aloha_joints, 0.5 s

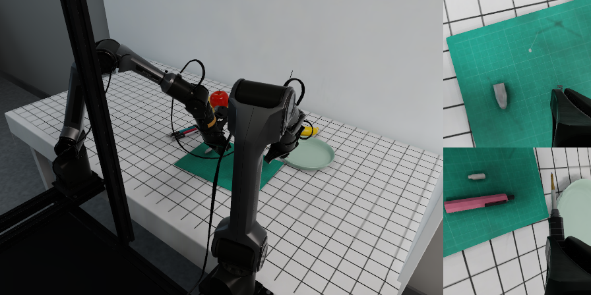R joints 14 97 -57 21 22 -84, 392 -163 96, 45 29 -84, 89 -20 41, 13. L joints -48 111 -72 23 40 -50, 337 24 51, 40 -8 -91, -20 -98 -1, 5. Camera -351 -530 668, 64 51 -56, 63 -78 1
[-0.830, 1.942, -1.264, 0.397, 0.697, -0.874, 0.05, 0.246, 1.688, -0.987, 0.363, 0.376, -1.472, 0.13]

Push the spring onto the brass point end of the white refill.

[-0.572, 1.795, -1.110, -0.266, 0.532, 0.537, 0.00, 0.347, 1.657, -0.963, 0.385, 0.377, -1.523, 0.00]
